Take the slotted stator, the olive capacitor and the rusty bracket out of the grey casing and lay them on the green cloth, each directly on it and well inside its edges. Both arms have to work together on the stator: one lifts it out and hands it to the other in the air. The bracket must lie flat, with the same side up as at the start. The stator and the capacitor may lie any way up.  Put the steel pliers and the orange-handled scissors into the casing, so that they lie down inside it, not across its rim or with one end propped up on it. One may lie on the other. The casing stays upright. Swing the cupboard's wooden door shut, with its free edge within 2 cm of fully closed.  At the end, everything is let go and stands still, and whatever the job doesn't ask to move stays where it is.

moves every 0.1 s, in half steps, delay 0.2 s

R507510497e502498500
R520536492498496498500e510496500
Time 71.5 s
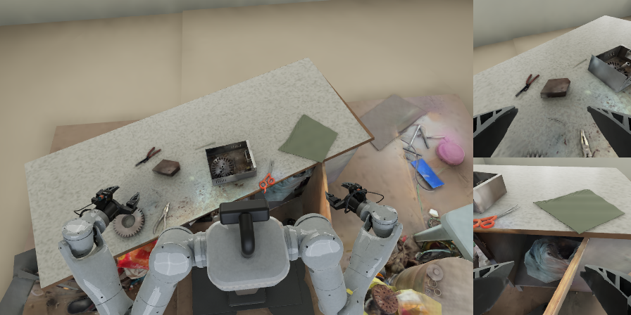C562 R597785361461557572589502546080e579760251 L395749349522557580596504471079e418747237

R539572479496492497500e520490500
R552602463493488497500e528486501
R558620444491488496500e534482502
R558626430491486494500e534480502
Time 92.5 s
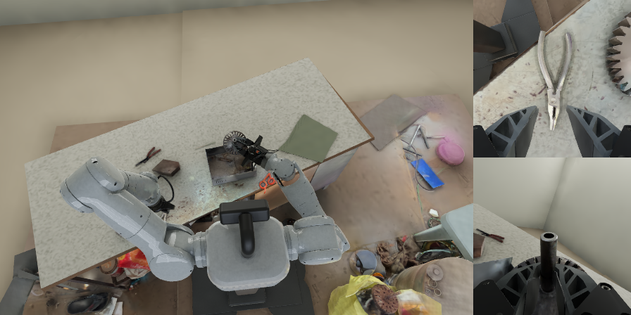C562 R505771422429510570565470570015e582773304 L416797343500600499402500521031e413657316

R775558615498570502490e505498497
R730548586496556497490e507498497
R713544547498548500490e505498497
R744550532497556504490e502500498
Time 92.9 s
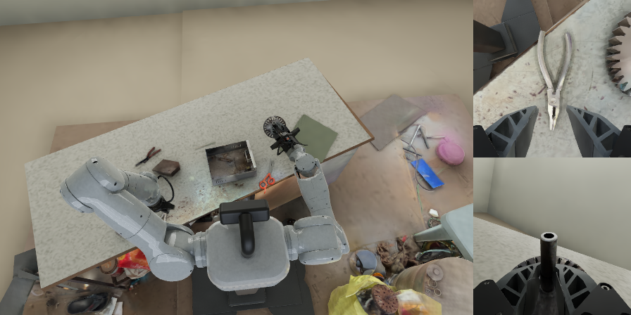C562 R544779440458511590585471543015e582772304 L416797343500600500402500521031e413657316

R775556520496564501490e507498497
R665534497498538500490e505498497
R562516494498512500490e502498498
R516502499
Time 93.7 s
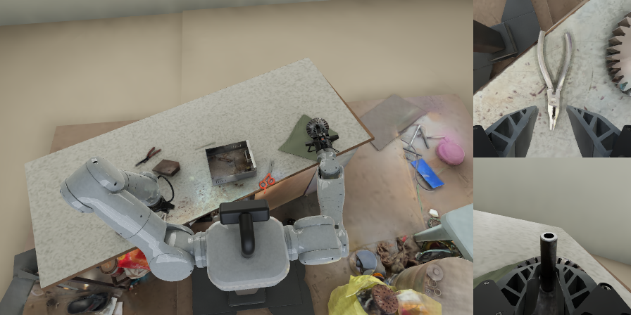C562 R592790445495513599596473508015e583772304 L416797343500600500402500521031e413657316

R504496501
R504496501
hold
hold
hold
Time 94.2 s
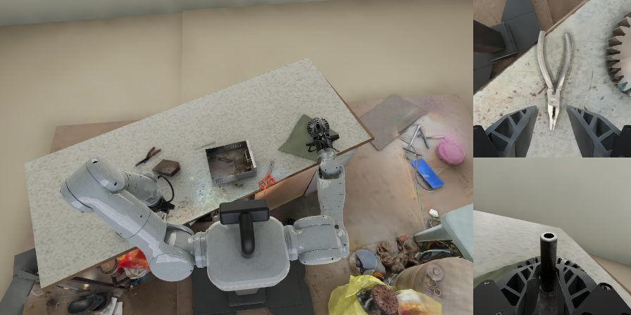C562 R593790445495513599596473508015e583772304 L416797343500600500402500521031e413657316

hold
R500512500
R500524500
R498534498
R494536499
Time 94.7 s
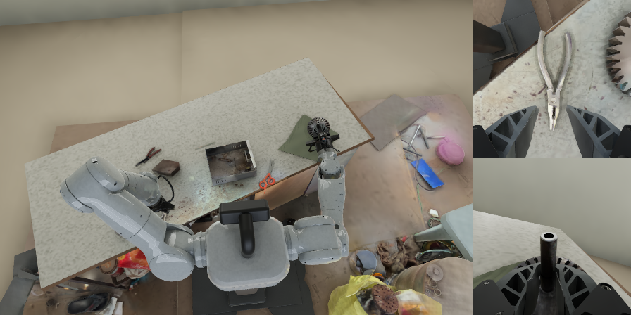C562 R593790446495512599596472508015e583772304 L416797343500600500402500521031e413657316

R496534499
R496522501500500500521
R496510499500500500521
R496510499498500500515
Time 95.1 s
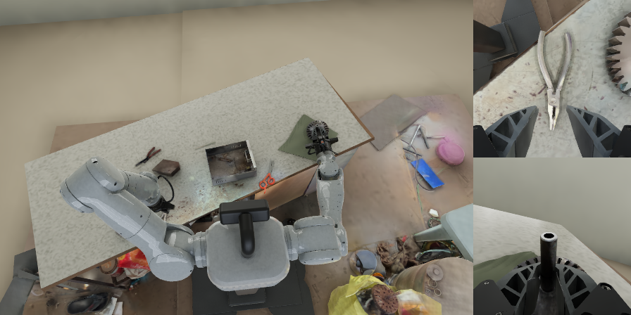C562 R593796445495512599596472508017e582772305 L416797343500600499402500521031e413657316

R497520495
R497520495
R497520493
R495518495
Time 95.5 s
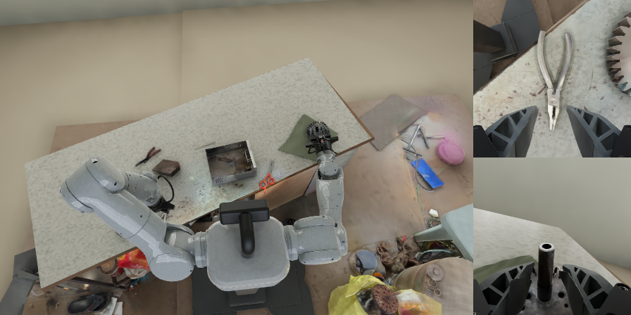C562 R593794446495510599596472507034e582772305 L416797343500600499402500521031e413657316

R494480466
R494444438496498499500
R467426447491490492496
R437428470486482487500
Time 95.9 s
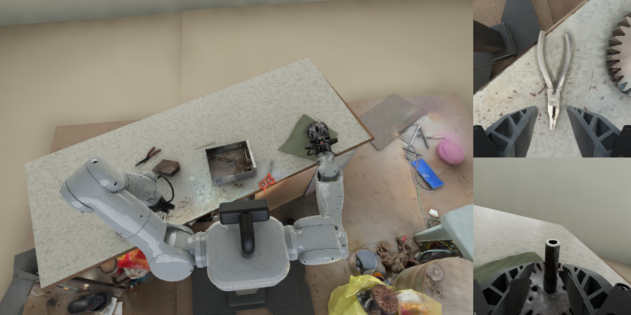C562 R592791440495513599596472509034e584772301 L416797343500600499402500521031e413657316

R415426486485476485500
R408432489485474483500
R408430493485474483500
R407428495485474483500
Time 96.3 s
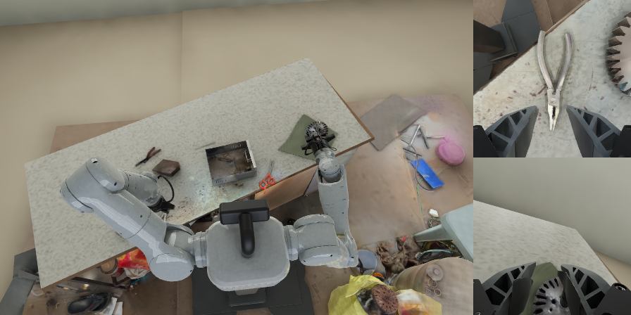C562 R580780436484525596591466524031e589770296 L416797343500600499402500521031e413657316

R409424495485474483500
R409426495485474483500
R409424495485474483500
R409424497485474483500
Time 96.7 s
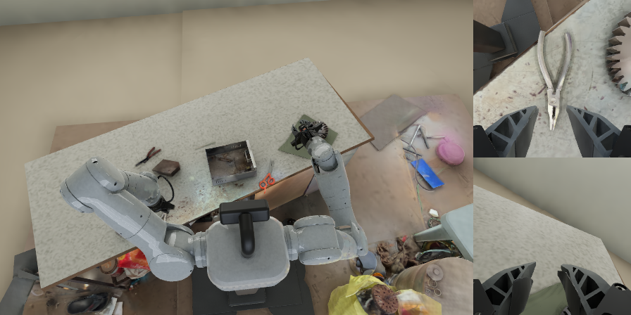C562 R559766433470542586579461547031e597763306 L416797343500600499402500521031e413657316

R445448500494484491500
R481472503501494496500
hold
hold
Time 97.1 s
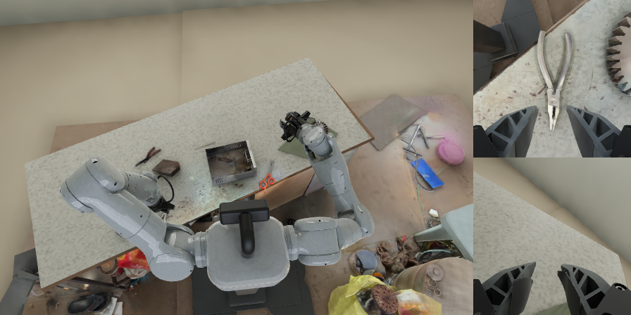C562 R548757433464550579570459558031e600756317 L416797343500600499402500521031e413657316

hold
hold
R492510500498498502500e493504503
R467534500489492502500e481510515
R434566496477486502500e462518529
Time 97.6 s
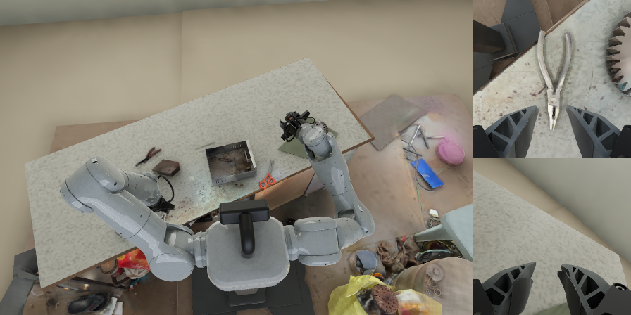C562 R548757433464551578570459559031e599756318 L416797343500600499402500521031e413657316

R401590487469478500500e445520544
R370600475464470499500e430518556
R351598461460466494500e419512564
R341586449459464490500e412504569
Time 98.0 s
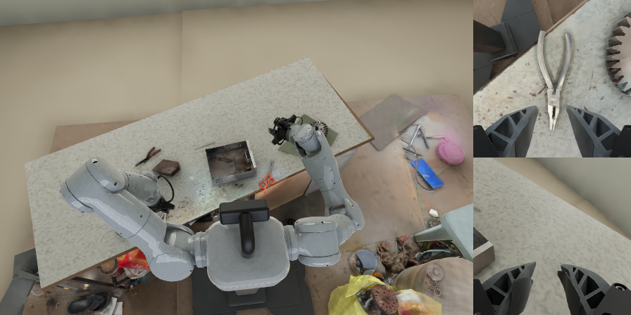C562 R529775429454566559559473576031e589759326 L416797343500600499402500521031e413657316

R347570438461462489500e410496566
R364552435468464486500e416488557
R389536440474470485500e428484547
R420522452482478486500e444484536
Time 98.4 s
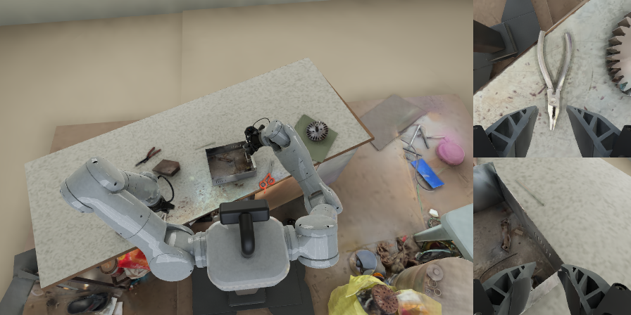C562 R500791417449583525536493593031e574760337 L416797343500600499402500521031e413657316

R454510473489488492500e465488522
R481502490496494497500e484494509
hold
hold
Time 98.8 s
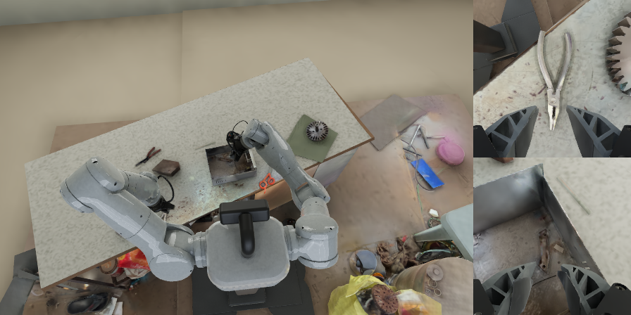C562 R489794410453587512525500597031e565758343 L416797343500600499402500521031e413657316

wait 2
R492528500500498498500e493504497
R478580496500492498500e481514490
R474596489498490500500e480518486
R488560488e490510490
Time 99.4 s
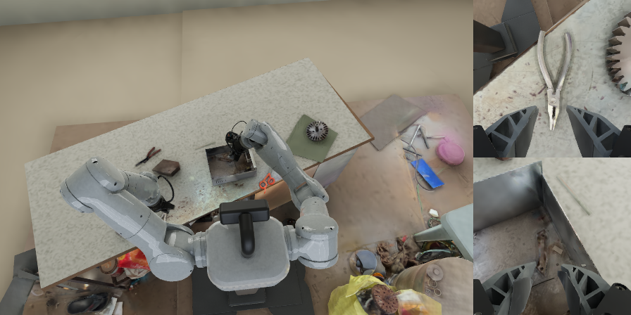C562 R488798411453587513523498597031e564758343 L416797343500600499402500521031e413657316

R497516493
hold
hold
hold
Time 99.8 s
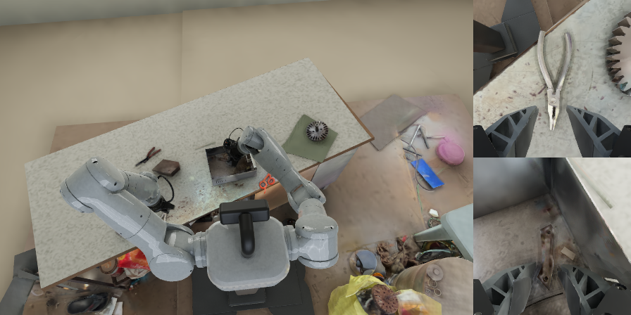C562 R485807409453588510520500598031e562760341 L416797343500600499402500521031e413657316

hold
R500504500
R500508500
R500510500
R498510500
R498508500
R500500500
